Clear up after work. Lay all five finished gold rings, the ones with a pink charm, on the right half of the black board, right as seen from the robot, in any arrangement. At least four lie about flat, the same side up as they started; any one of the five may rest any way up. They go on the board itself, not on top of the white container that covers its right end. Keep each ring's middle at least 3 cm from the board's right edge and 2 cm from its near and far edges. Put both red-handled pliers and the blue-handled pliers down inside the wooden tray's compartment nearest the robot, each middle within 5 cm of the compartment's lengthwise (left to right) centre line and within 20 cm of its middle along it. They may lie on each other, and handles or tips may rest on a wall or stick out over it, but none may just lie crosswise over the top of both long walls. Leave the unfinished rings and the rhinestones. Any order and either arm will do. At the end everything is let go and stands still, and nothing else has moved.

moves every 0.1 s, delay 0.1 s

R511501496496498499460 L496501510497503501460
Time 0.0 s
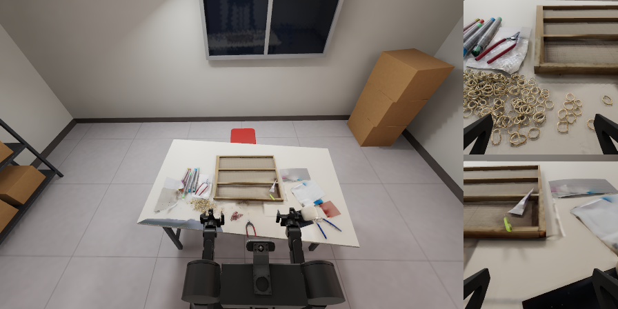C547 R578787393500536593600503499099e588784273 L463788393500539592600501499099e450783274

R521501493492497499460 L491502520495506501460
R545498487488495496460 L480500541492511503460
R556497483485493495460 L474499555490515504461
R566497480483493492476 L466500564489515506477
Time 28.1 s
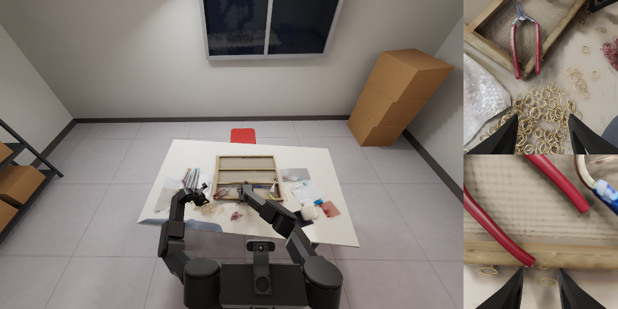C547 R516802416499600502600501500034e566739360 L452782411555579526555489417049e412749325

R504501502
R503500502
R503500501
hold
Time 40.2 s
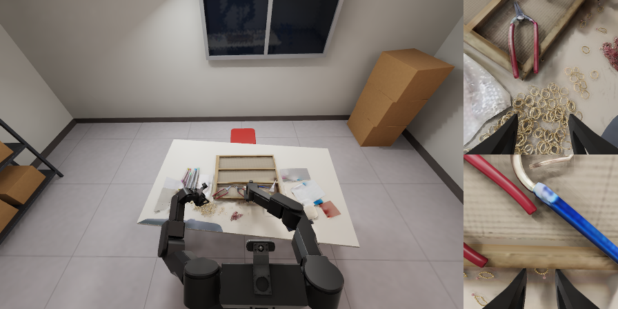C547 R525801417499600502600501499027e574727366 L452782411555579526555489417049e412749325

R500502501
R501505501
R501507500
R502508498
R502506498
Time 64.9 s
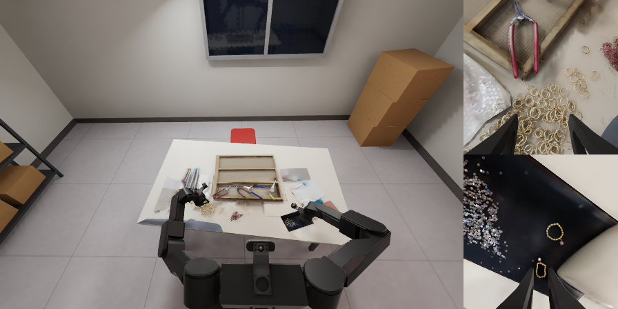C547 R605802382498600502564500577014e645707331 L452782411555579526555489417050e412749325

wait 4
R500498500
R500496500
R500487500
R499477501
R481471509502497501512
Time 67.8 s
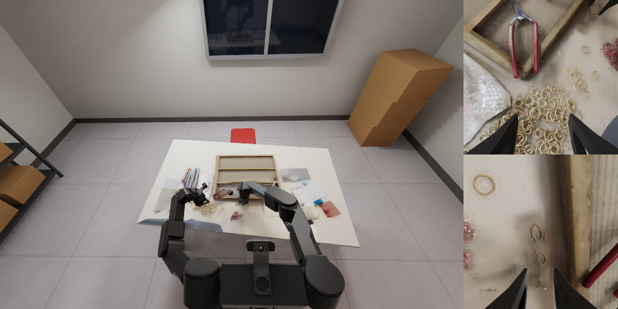C547 R512800414497600500519501598025e564716369 L452782411555579526555489417050e412749325

R497503503
R499502503
hold
Re501504499
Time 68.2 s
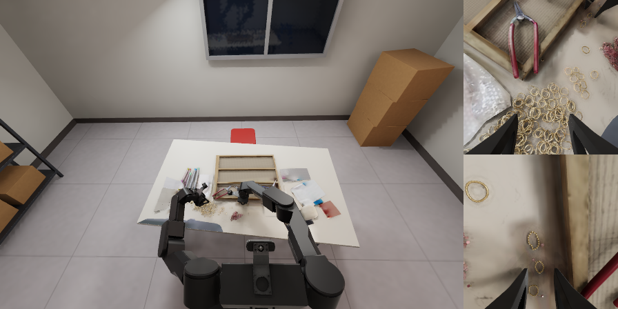C547 R511801415497600500520501598025e561717368 L452782411555579526555489417050e412749325

Re502504499
R495499498
R498498500
R498497501
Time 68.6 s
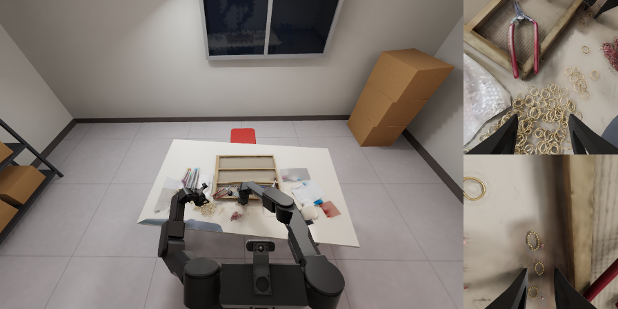C547 R511802415498600500519500598025e561718368 L452782411555579526555489417050e412749325

R498497501
R498497501
R499498501
hold
hold
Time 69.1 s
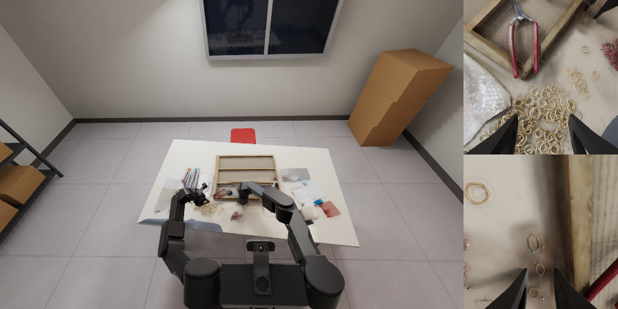C547 R511802415497600500519501598025e561718368 L452782411555579526555489417050e412749325

hold
R499502500
R498504499
R499506498
R502508498
R505509498
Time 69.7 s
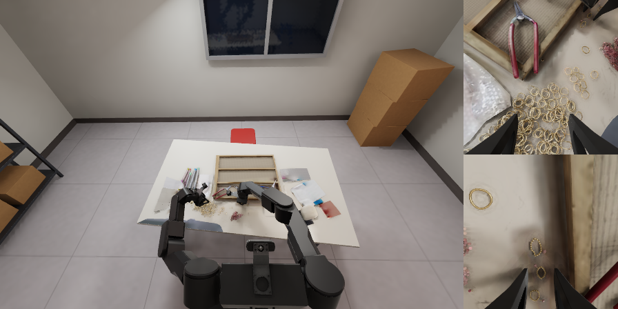C547 R509802415497600501518500598025e560718368 L452782411555579526555489417050e412749325

R506510497
R505509498
R506509498
R506508498
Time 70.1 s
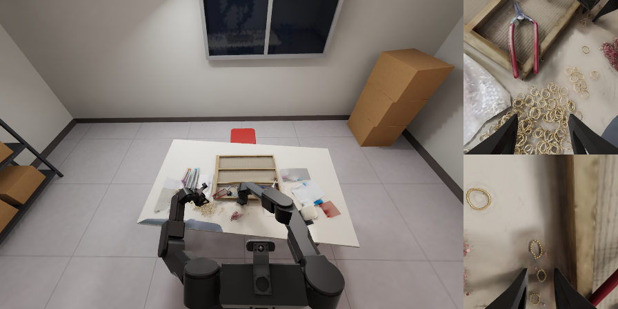C547 R510803415496600501518500598025e560719368 L452782411555579526555489417050e412749325

R505507497
R505507497
R504506497
R505506498
R505506498
R505505498
R504505498
R503505498
R503505498500500499495
R504505498500500499495
R504505498499500499492
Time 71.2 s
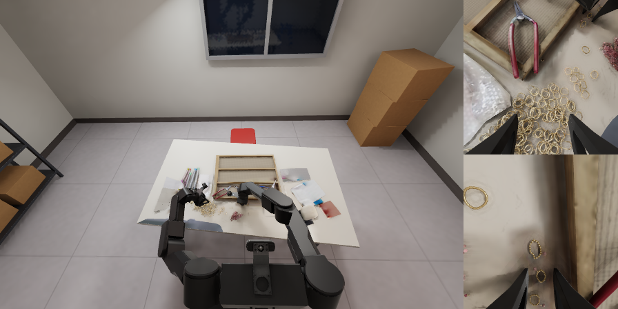C547 R510803415497600501519500598022e560719368 L452782411555579526555489417050e412749325

R504505498499500499492
R504505498500501499492
R504505498500501499493
R503505497499500500494
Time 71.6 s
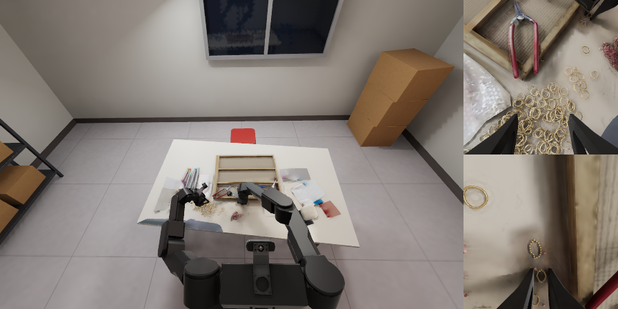C547 R510803415497600501519499598012e560719368 L452782411555579526555489417050e412749325

R504505498499500500495
R503505499499500500495
R503505499499501500495
R504505499499501500506
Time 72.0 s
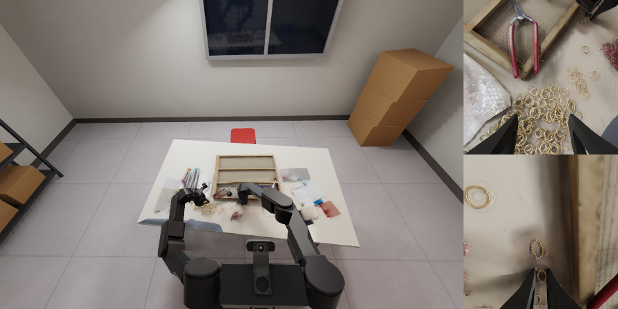C547 R510803415497600501518500598010e560719368 L452782411555579526555489417050e412749325

R504505499
R503505499
R503505499
R503505499
R504505499
R504505499
R503505499
R503505499500501500514
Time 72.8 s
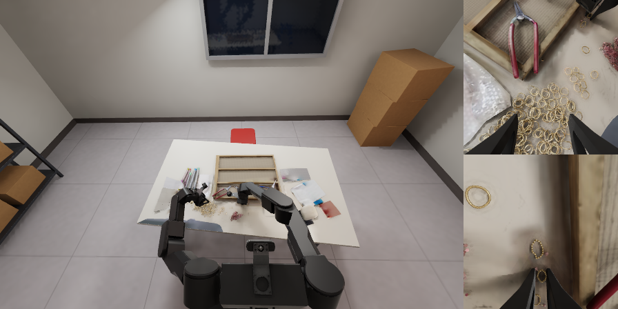C547 R510803415497600501518500598010e560719368 L452782411555579526555489417050e412749325

R503505499500501500510
R503505499499501500507
R500500500500500500500
R500500500
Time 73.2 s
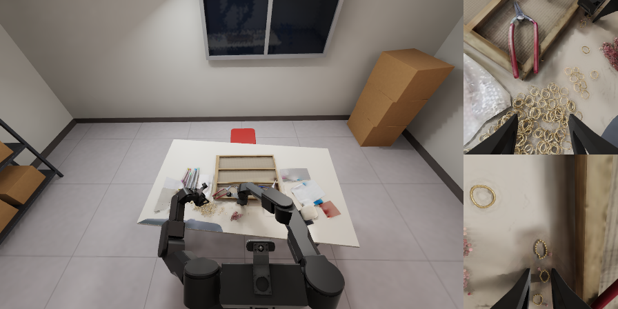C547 R510803414497600500517500599020e560719368 L452782411555579526555489417050e412749325

R500499499
hold
R500498500
R501496500
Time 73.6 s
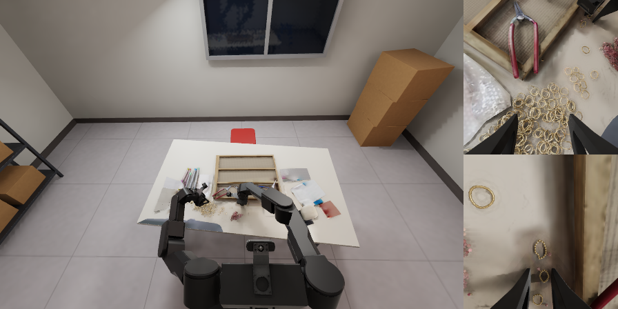C547 R510803414498600500517500599020e560719368 L452782411555579526555489417050e412749325

R503497501
R503498502
R504500502
R505503501
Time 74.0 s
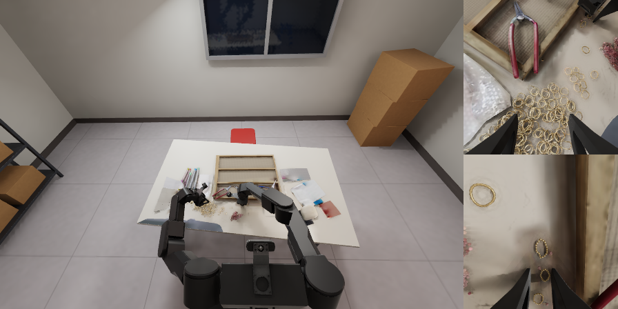C547 R510803414498600500517500599020e560719368 L452782411555579526555489417050e412749325

R505502501
R505502501
R505502500
R505502500
R505502500
R505502500
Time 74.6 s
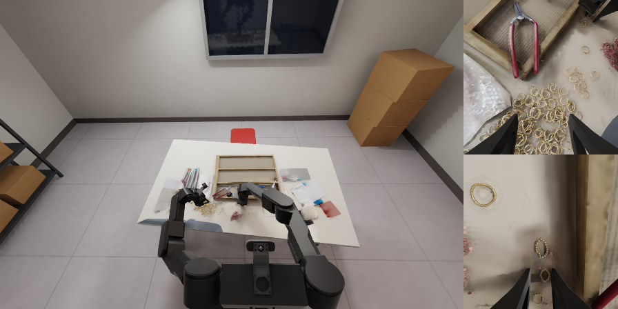C547 R510803414497600500517500599020e561719368 L452782411555579526555489417050e412749325

R505503500
R505502500
R504499501
R504495501
R503494501
R501493503
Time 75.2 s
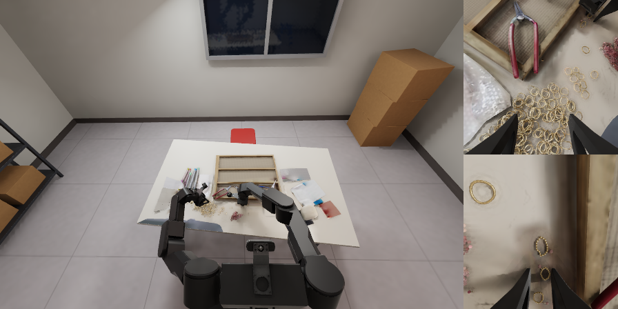C547 R511803414498600500517500599020e561719368 L452782411555579526555489417050e412749325

R498493503
R498494503
R498495503
R498497503
R499499503
R500501503
R500502502
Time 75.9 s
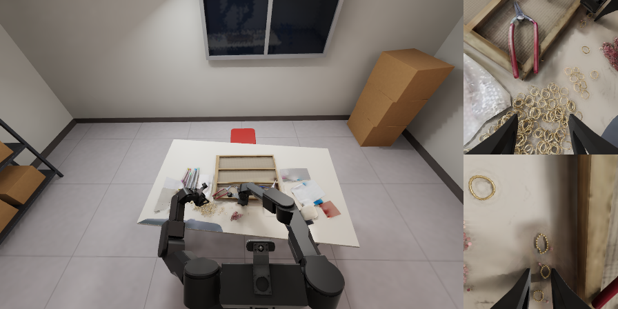C547 R511803413498600500516500599020e562719368 L452782411555579526555489417050e412749325

R502503502
R502503502
R502503502
R501503502
R501503502
R502503502
R502503502
R502503502
R502503502
R501503502500501500495
R501503502500501500495
R502503501500501500492
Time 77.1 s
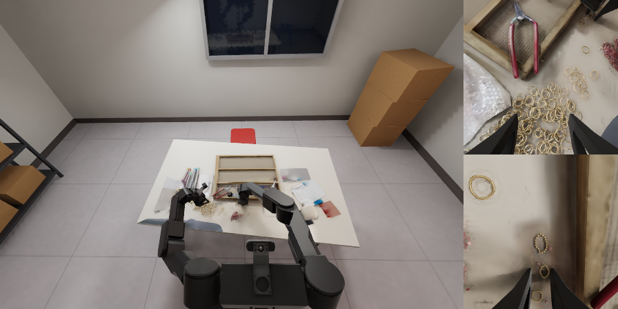C547 R511803414497600500516501599016e562719368 L452782411555579526555489417050e412749325

R501503500500501499493
R501503499500500499494
R500503498500499499495
R500503498500499499495
